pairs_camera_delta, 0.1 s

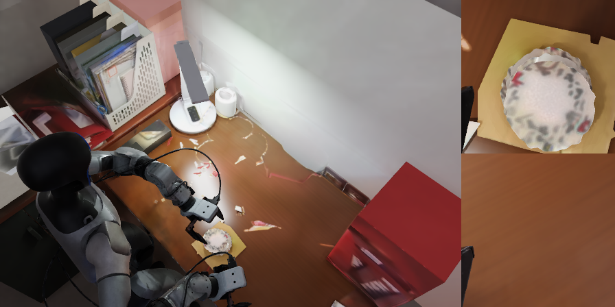R 35 353 1020, 75 21 63, 21 83 -52, 81. L -52 220 1121, 59 71 39, -54 71 -46, 81. Camera 1154, 0 -55 -84

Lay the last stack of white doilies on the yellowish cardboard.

done
